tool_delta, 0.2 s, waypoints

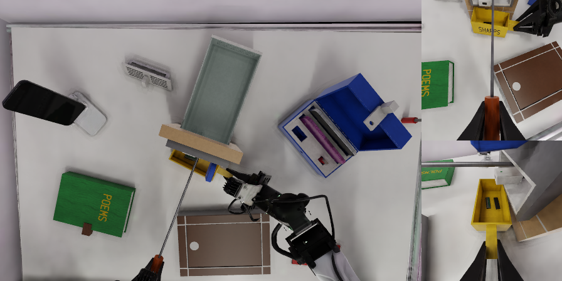R 36 565 -138, -77 52 38, 46 1 89, 16. L -137 478 -330, 25 81 53, 93 -5 -36, 21. Camera 599, -2 100 -8, 100 2 0

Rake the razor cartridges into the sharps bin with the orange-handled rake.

R500500500500500500484 L467490493506497503489
